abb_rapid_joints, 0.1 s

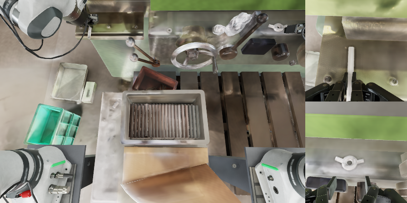R joints -25 13 4 -154 -33 203 9, 525 -520 179, 58 1 -81, 5 -100 2, 57. L joints -23 23 15 -135 29 182 -42, 594 324 131, 42 2 -91, 4 -100 0, 12. Camera 62 23 723, 29 2 -96, 1 -100 -2
T_ROB_R: MoveAbsJ [-24.9,12.5,3.6,-154.4,-32.7,203.4,8.9], vmax, fine, tool0;
T_ROB_R: g_MoveTo 57.0;
T_ROB_L: MoveAbsJ [-22.6,23.3,15.3,-135.0,29.5,182.1,-42.3], vmax, fine, tool0;
T_ROB_L: g_MoveTo 11.9;

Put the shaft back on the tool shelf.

T_ROB_R: MoveAbsJ [-25.5,14.2,4.0,-154.0,-33.9,205.9,9.4], vmax, fine, tool0;
T_ROB_R: g_MoveTo 56.6;
T_ROB_L: g_MoveTo 0.0;
